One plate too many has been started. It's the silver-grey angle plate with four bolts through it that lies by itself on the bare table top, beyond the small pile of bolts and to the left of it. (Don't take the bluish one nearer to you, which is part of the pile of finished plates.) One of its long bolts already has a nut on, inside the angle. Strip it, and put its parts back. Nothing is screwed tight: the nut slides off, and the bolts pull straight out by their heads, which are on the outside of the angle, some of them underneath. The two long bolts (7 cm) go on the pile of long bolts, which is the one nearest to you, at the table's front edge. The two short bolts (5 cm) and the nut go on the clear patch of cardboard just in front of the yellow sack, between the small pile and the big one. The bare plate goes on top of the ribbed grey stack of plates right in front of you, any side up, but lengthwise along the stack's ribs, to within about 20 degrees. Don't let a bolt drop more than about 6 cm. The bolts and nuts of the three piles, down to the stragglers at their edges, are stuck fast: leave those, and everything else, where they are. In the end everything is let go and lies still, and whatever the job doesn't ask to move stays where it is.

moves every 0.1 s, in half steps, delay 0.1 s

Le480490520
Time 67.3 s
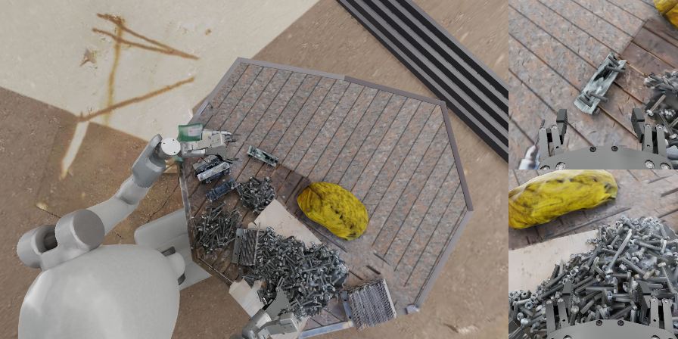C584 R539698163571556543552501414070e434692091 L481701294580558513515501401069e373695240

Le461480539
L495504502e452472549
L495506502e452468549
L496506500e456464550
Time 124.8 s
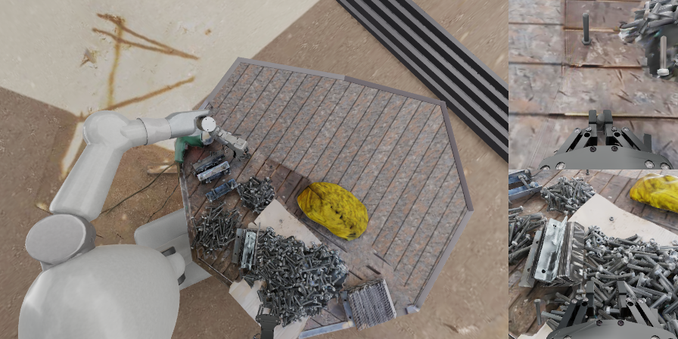C584 R517700150510547588599499489024e459624050 L495737293568561460449500414007e398644290

L499500502500500500493
L498500504
hold
hold
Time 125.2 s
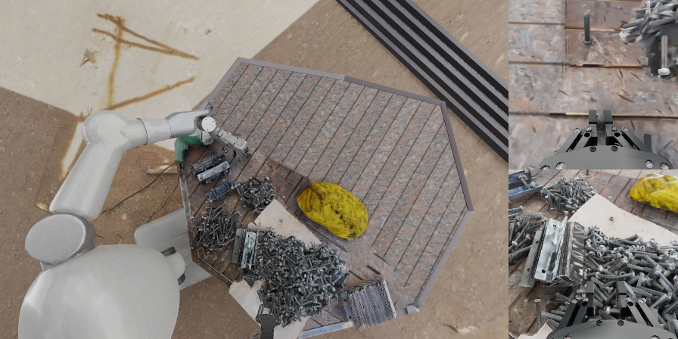C584 R517700150510547588599499489024e459624050 L495737293568561460449500414007e398643290

hold
L500474500
L500448500
L506420492502500501494
L512406479503500503494
L523424458505502504493
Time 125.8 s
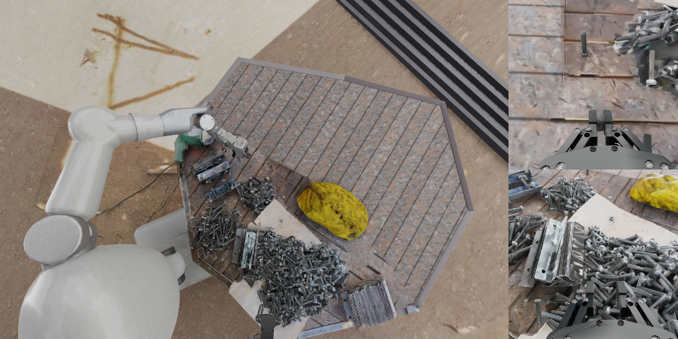C584 R517700150510547588599499489024e459624050 L494727291566563460449499414007e393638292

L527450444507502505494
L524470441505502504493
L522482440504502506493
L524492436507504510494
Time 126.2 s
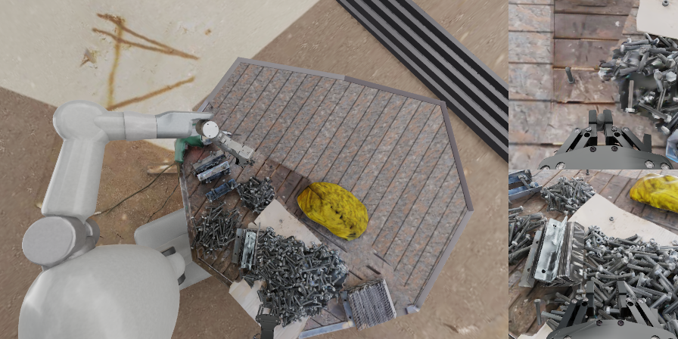C584 R517700150510547588599499489024e459624050 L499718281564567462449500414007e391632293

L528494432506504507493
L528494432507504505494e524506495
L527498429506504507493e528508495
L524500430503504508494
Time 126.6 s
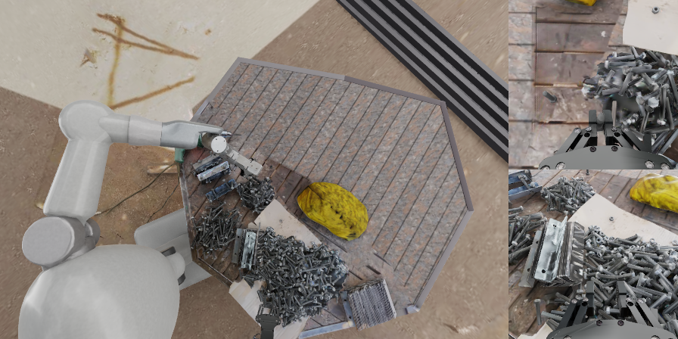C584 R517700150510547588599499489024e459624050 L504717268559573464448501415007e396631292

L523500429505504509493
L527498429507502510493
L527494429506504507493
L526496431506504507493
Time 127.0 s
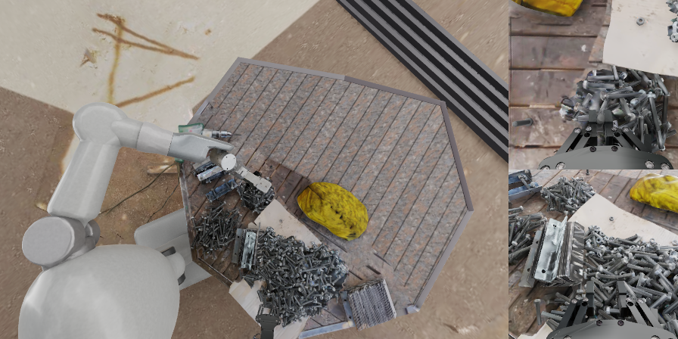C584 R517700150510547588599499489024e459624050 L509718255553578467447500415007e404632290

L526498431505504509493
L526496431506504507493
L527496433506502507494
L526498431506502507493
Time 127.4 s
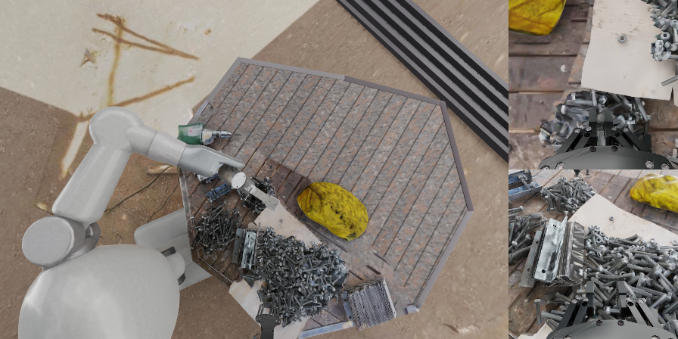C584 R517700150510547588599499489024e459624050 L514718241548582469446500416007e414632287

L527498433506504507493e551514470
L525506434505504509493
L527512433507504510493
L523512434507504510494
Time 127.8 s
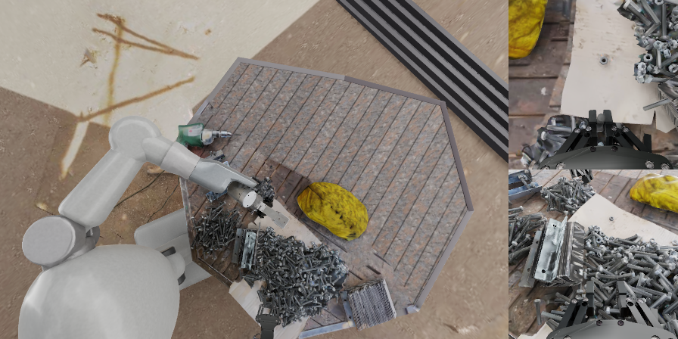C584 R517700150510547588599499489024e459624050 L518718230543585471445500417007e423634282

L521528448507504510494
L516544463507504510493
L510548474507504510493
L507540479506502507493
